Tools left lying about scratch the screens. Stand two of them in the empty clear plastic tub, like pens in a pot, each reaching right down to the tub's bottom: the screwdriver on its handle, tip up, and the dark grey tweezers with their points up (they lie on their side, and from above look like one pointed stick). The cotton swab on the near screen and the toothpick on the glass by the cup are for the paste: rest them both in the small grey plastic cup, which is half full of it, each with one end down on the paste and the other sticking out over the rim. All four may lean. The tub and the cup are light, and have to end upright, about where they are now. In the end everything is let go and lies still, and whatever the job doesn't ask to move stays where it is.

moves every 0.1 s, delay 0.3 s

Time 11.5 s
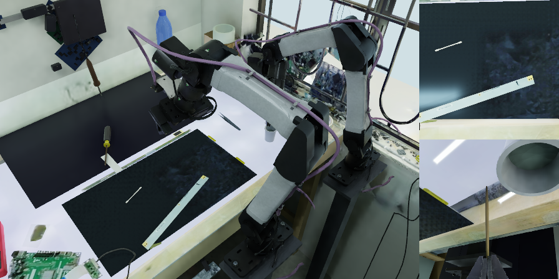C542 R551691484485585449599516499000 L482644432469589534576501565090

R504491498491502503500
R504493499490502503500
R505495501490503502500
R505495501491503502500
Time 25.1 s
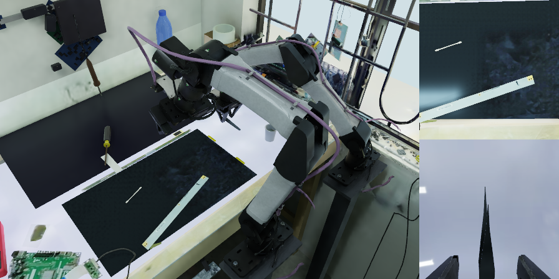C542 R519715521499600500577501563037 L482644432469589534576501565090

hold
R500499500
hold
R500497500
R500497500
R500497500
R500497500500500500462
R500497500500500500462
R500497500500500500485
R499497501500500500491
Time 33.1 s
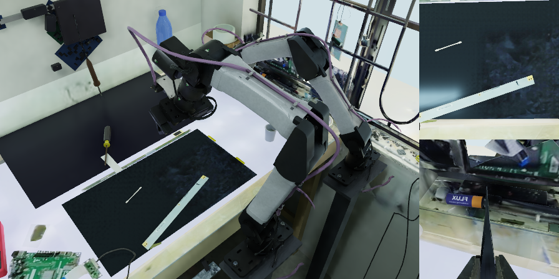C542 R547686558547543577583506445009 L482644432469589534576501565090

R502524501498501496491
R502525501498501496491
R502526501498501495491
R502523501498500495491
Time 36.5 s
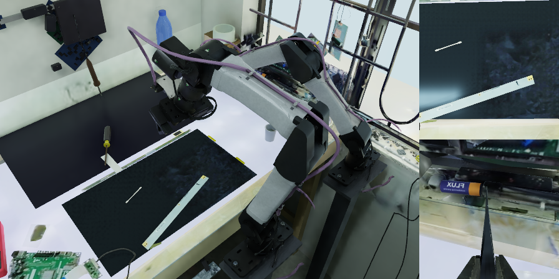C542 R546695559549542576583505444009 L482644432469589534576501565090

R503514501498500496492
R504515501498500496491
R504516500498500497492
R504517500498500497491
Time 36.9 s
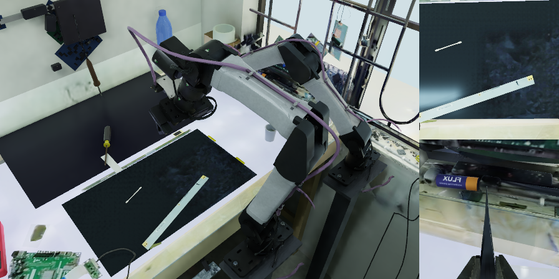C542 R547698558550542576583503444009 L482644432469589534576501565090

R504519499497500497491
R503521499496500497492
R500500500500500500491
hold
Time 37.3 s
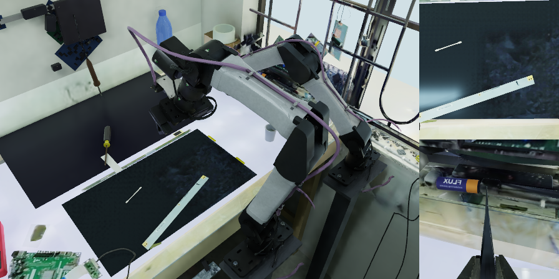C542 R547698559550540577583504444009 L482644432469589534576501565090

hold
hold
R500501500499500500519 L495507501498504500460
R500501500499500500519 L490514501495509500460
R500501500499500500515 L483525503492515499460
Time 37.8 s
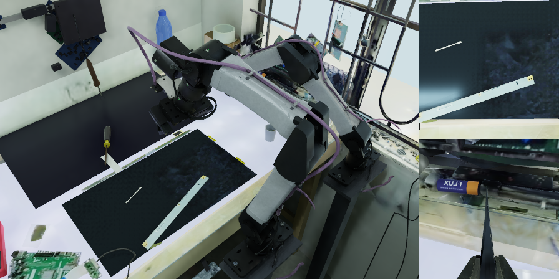C542 R547698559550539577583504444009 L482644432469589534576501565090

L477533504490520499479
L474538505490524499489
L474539506491526499500
L481528505494521500500
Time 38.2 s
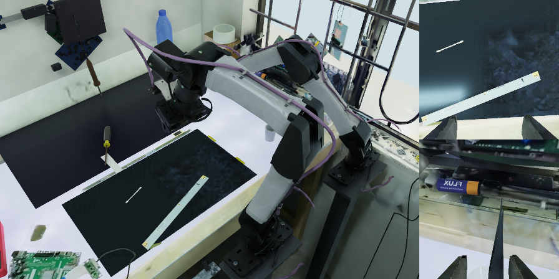C542 R547698559550539577583504444027 L479648432473591532581504559036

R496491494498499500500 L481528505495521500500
R491482489 L480530505494522500500
R490480488498499500500 L482528504495519499500
R490470486494497500500 L482531503494519499500
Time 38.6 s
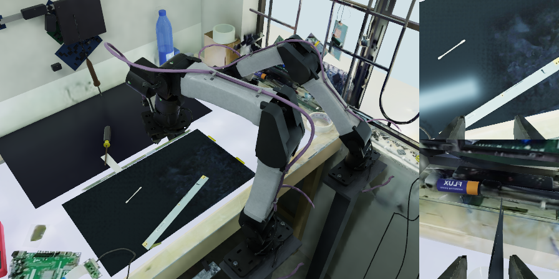C542 R547698559550539577583504444027 L472659432481594527591507540030

R496465484490496498500 L483529503495519499500
R499460485488495498500 L483529502495518499500
R503449487486492498500 L481534501494520498500
R505444488484489498500 L478535501493522499500
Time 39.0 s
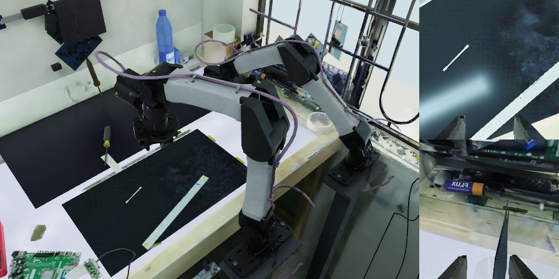C542 R544693556549540577584501446027 L466667433486596524597508523030

R505456491486490498500 L482527500494518500500
R507460493484487498500 L480525500494520501500
R509465493482484497500 L477524500493522502500
R512463492481480497500 L473528499491525501500
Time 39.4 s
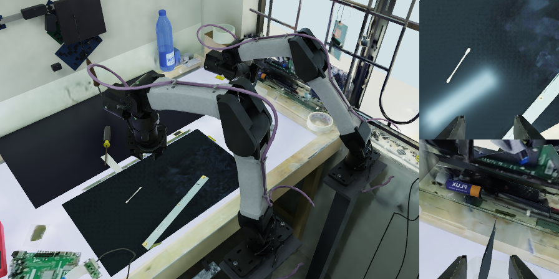C542 R544680553545549575587493452027 L461678433493598519600506505030

R515460492482478499500 L473533497490527500500
R514463490484476500500 L475535495490527499500
R511467489485475501500 L476536494490528500500
R508475487486475502500 L480539494491525499500
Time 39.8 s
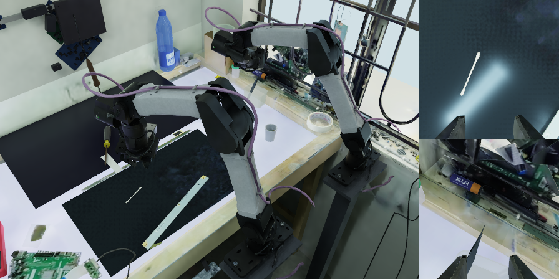C542 R547669550536559572593483467027 L454686434496599514598506483030

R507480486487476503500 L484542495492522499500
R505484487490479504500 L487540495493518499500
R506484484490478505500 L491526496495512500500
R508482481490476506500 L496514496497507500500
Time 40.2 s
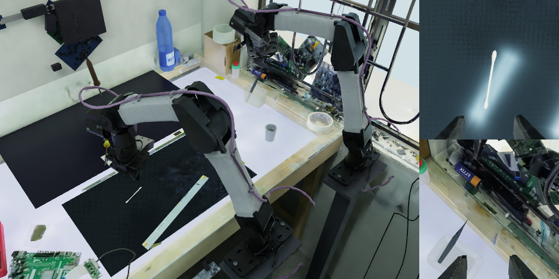C542 R553658547521570569597480490027 L447698434499600506591503459030

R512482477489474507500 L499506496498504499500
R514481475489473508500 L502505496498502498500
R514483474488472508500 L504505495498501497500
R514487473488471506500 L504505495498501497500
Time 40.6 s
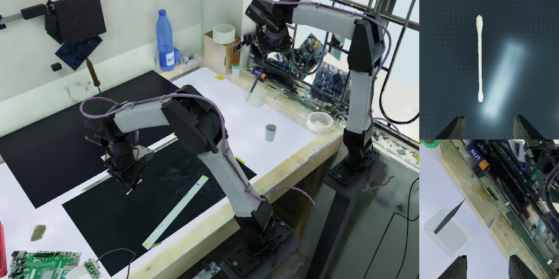C542 R558654541508578562598481511027 L444705434498600502586503449030

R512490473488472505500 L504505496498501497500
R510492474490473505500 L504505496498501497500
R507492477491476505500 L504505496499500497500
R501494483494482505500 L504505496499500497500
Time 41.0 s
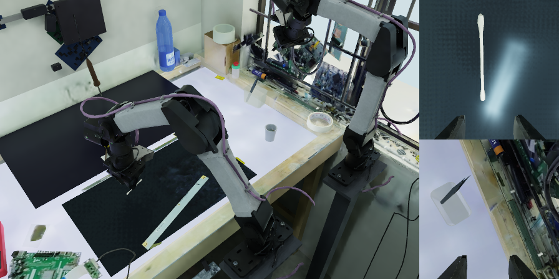C542 R566648535491584553594489534027 L443705434498600502585503448030

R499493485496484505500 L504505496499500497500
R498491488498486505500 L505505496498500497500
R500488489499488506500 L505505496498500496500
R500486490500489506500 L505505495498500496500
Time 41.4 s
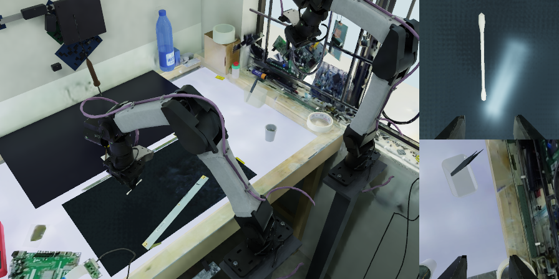C542 R571647529481589542586494550027 L443705434497600502585504448030

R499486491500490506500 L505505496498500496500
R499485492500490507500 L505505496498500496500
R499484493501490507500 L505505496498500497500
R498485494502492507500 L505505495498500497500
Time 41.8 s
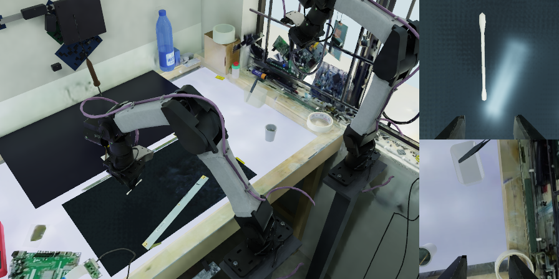C542 R573647527478590537582497558027 L443705434497600502585504448030

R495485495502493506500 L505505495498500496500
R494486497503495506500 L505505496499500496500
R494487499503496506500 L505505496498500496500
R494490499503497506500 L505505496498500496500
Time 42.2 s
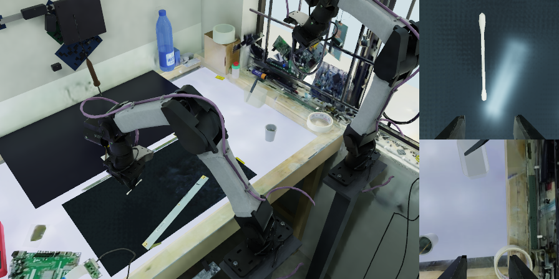C542 R575646525475591533578499562027 L443705434497600502585504448030

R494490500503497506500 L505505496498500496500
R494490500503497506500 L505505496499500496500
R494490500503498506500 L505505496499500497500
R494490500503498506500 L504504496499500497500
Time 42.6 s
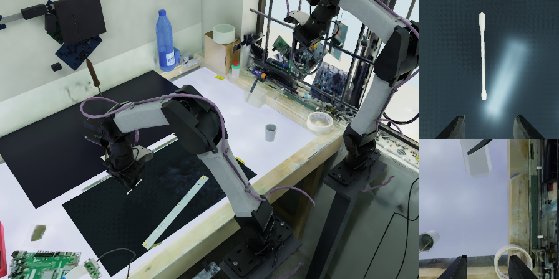C542 R575646524474591532577499564027 L443705433497600502585504448030

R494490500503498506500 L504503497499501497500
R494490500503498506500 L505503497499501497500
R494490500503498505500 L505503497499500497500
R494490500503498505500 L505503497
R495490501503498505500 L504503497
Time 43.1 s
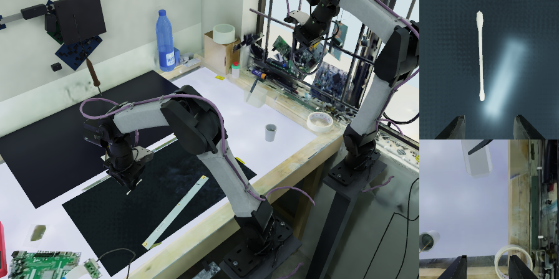C542 R575646524474591532577500564027 L443706433498600502585503447030

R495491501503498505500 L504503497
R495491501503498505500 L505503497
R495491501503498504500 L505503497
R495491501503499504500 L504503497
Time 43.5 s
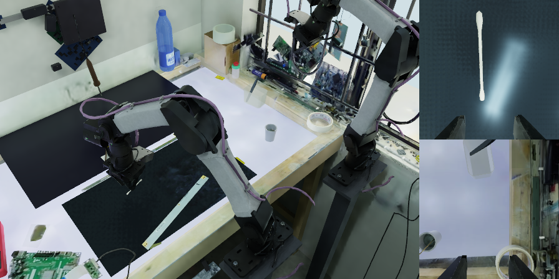C542 R575645524473591532577500564027 L443706433498600502585503447030

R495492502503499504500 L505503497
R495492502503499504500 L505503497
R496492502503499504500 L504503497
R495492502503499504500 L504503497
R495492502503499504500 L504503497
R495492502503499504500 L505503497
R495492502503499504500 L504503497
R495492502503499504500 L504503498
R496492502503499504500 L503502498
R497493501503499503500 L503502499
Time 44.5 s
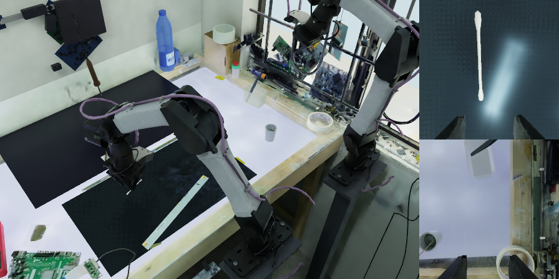C542 R575645524472591532576501565027 L443706433498600502585502447030

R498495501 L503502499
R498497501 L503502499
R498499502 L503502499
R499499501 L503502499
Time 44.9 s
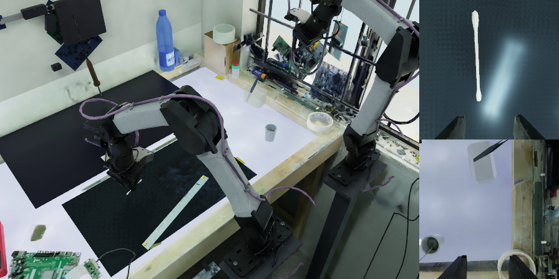C542 R574644524470589534576501565027 L444706433499600501585502447030

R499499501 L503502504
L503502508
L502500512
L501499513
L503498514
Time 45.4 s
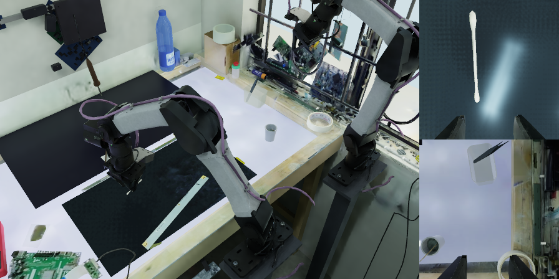C542 R574643524469589534576501565027 L444706433500600501585501447030

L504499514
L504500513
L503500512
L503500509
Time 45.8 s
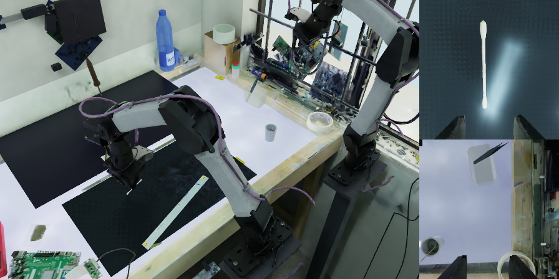C542 R573643524469589534576501565027 L443706435500600501585501448030

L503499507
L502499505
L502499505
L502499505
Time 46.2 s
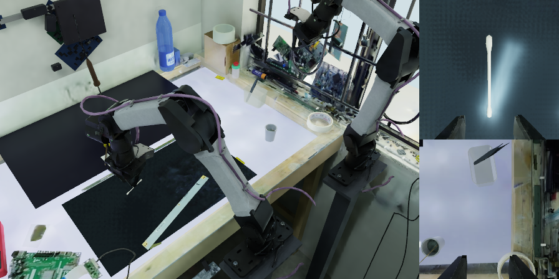C542 R573643524469589534576501565027 L444707437500600501585500448030

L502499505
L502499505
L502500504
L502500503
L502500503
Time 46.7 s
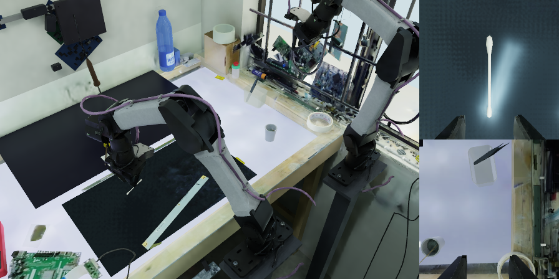C542 R573643524469589534576501565027 L444706437500600501585500448030

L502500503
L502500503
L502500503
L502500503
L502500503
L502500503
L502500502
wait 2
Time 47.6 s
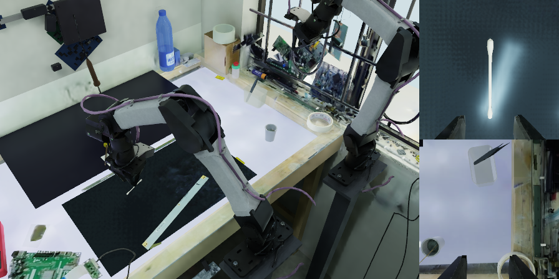C542 R573643524469589534576501565027 L444706438500600501585500448030

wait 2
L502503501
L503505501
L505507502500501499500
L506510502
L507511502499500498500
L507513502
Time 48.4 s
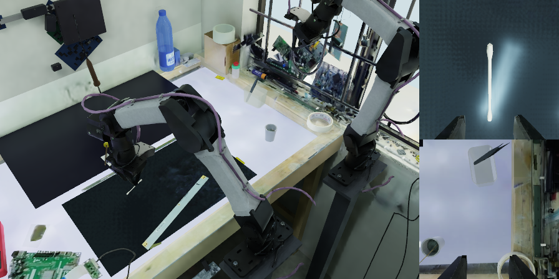C542 R573643524469589534576501565027 L445706438500600501585500448030

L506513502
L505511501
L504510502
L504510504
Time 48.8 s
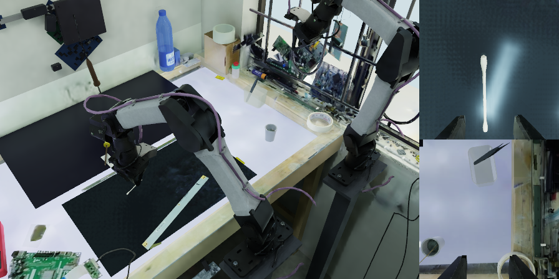C542 R573643524469589534576501565027 L446708439502600500585498448030

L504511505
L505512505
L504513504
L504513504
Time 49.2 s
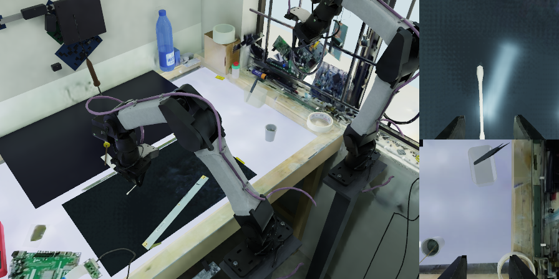C542 R573643524469589534576501565027 L447710440502600500585498448030

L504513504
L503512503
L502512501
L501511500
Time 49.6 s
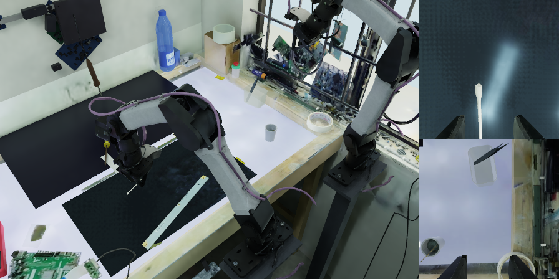C542 R573643524469589534576501565027 L448712442502600499585498448030

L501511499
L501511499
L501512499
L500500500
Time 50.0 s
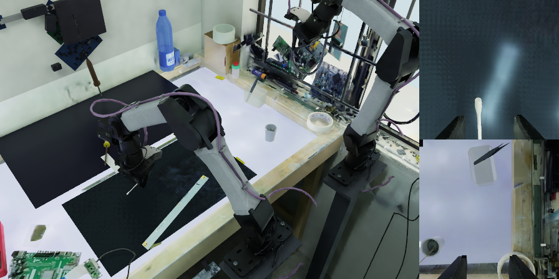C542 R573643524469589534576501565027 L449714442502600499585498448030

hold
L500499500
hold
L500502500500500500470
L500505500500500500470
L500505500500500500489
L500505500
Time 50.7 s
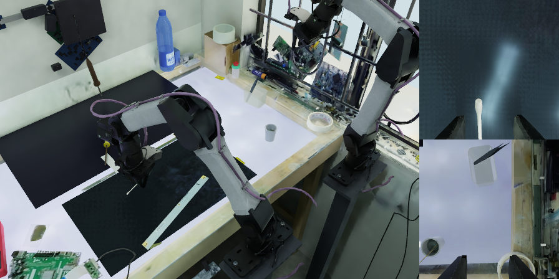C542 R573643524469589534576501565027 L449714442502600499585498448021

L500505500
L500505500
L500505500
L500505500
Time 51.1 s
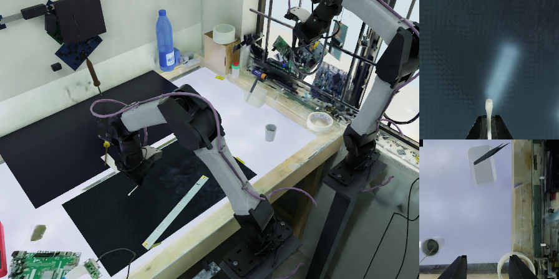C542 R573643524469589534576501565027 L449714442502600499585498448003

L500505500
L500505500
L501505499
L501505499
L505492502
L508480506500500498498
L517473515502499496498
L525467523504499495498
L528465526505498494498
L532465526506497494498
L533464527507497495498
L535464528508496496498
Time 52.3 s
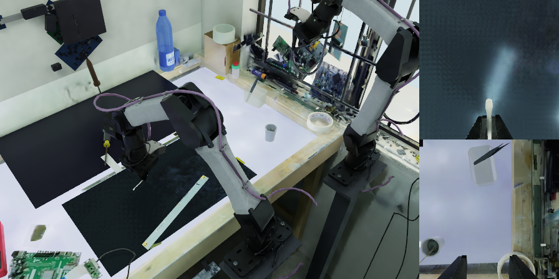C542 R573643524469589535576501565027 L453712447506600500585495447003

L525466520507497498498
L528468517507496497498
L532470516507496496498
L538471519507496496498
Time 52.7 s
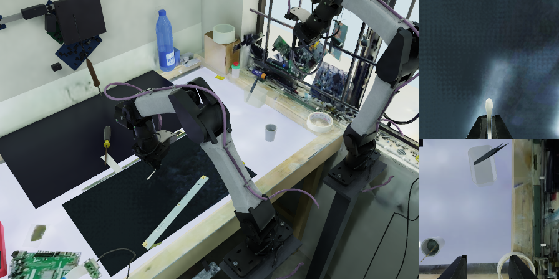C542 R573643524469589535576501565027 L463709456512599504585492448003

L529472516507498498498
L529471518508498498498
L529472518509497498498
L535471520510496498498
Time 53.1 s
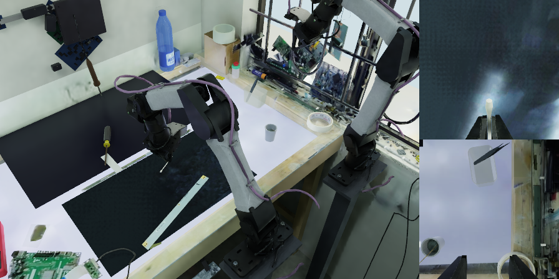C542 R573643524469589534576501565027 L473706462516598508586490450003

L527473516509497499498
L528472518511497499498
L529472519511497498498
L536472520512497497498
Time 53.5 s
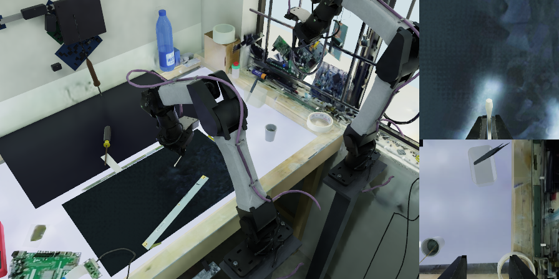C542 R573643524469589534576501565027 L483704466520597512586488450003

L527473517510498498498
L529473517511497498498
L530474518511496498498
L537473518512496497498
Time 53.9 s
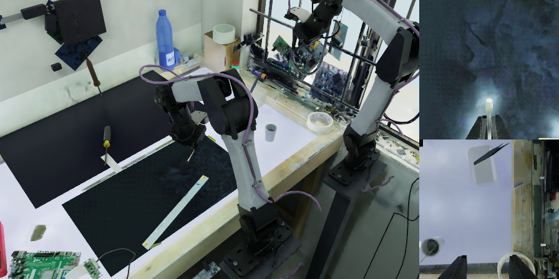C542 R573643524469589535576501565027 L494702470523596517586488451003

L528473517511498498498
L527472518512498498498
L528473519512497497498
L536473519512496497498
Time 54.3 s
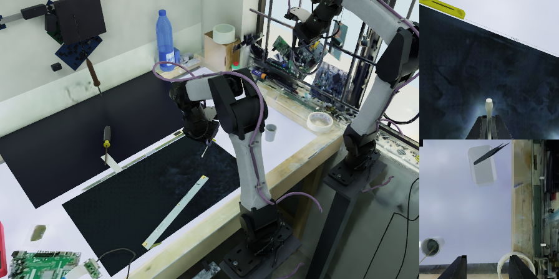C542 R573643524469589535576501565027 L505700474526594522586487451003

L528473517511498497498
L528472519512497497498
L528471521513496497498
L534470522513496496498
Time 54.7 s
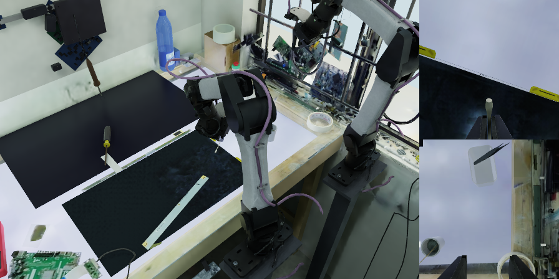C542 R573643524469589535576501565027 L515699477530592526586486452003

L528471519512498497498
L527470521513497497498
L528470521513496496498
L531469522513496496498
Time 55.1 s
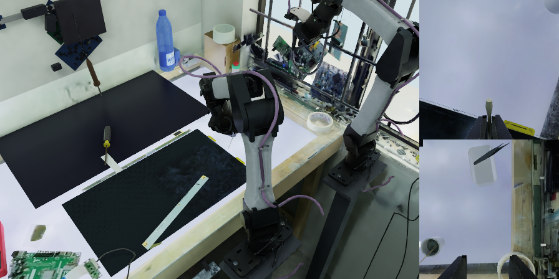C542 R573643524469589535576501565027 L525697482532589532587486452003

L527469520513497496498
L522472519512497496498
L516475516511496497498
L515476516511497497498
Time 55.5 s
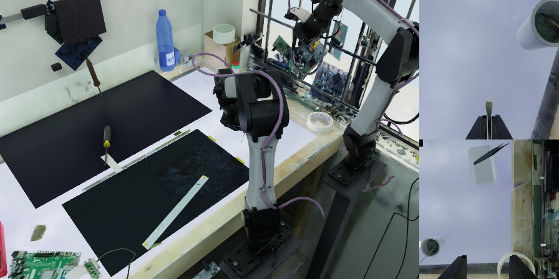C542 R573643524469589535576501565027 L535695486535586537587485453003

L515476514511498498498
L512476513511498498498
L509475513511498498498
L507475512510498499498
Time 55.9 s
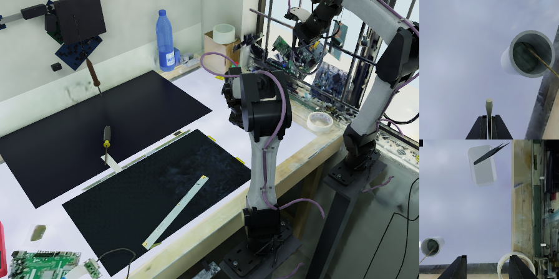C542 R573643524469589535576501565027 L541695489537584540588483455003

L507474512510499499498
L508474512510499499498
L507475511510499499498
L504476509509499500498
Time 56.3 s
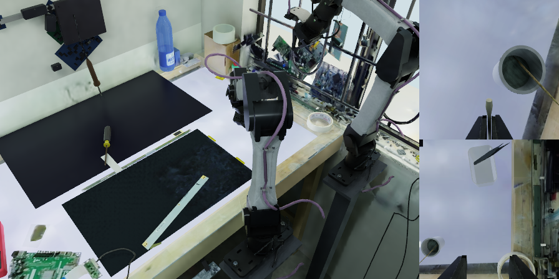C542 R573643524469589535576501565027 L545695490538582543588482456003

L501477507509500500498
L499477507508500501498
L499477507508500501498
L499476507508500501498
